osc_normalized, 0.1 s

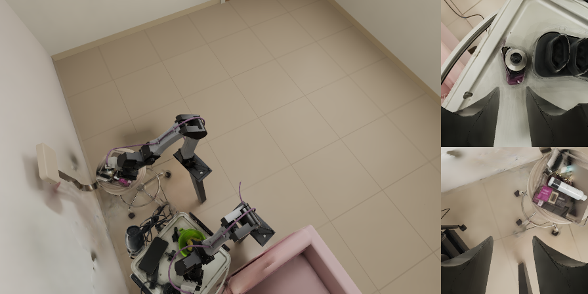R 298 -376 112, 63 -44 -64, -58 -82 -1, 45. L 393 232 37, 65 45 -61, 57 -82 1, 29. Camera 246 259 1342, -30 -30 -91, -71 70 0

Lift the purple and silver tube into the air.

[0.000, 0.000, 0.000, 0.000, 0.000, 0.000, -0.03, 0.016, 0.010, -0.023, 0.000, -0.005, 0.002, 0.31]
